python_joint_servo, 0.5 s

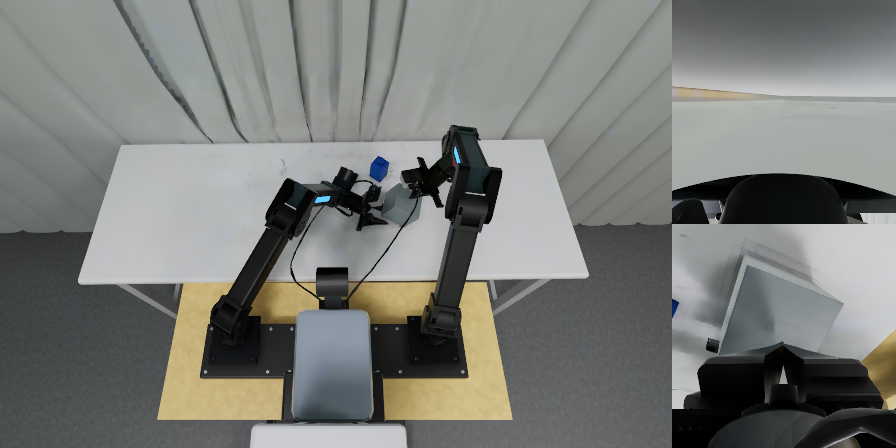R joints -10 132 104 -74 -27 -115, 400 -239 118, -12 48 -87, -98 -21 2, 0. L joints -31 162 110 -4 66 53, 383 -167 18, -29 -90 -33, 96 -30 -2, 39. Camera -186 -13 1081, 46 1 -89, 0 -100 -1
right.servo_j([-0.169, 2.312, 1.816, -1.295, -0.475, -2.000])
right.gripper.move(0.000)
left.servo_j([-0.545, 2.832, 1.921, -0.072, 1.156, 0.927])
left.gripper.move(0.039)

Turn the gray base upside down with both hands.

right.servo_j([-0.156, 2.301, 1.894, -1.345, -0.485, -1.923])
left.servo_j([-0.503, 2.813, 1.965, -0.327, 1.102, 1.117])
left.gripper.move(0.040)
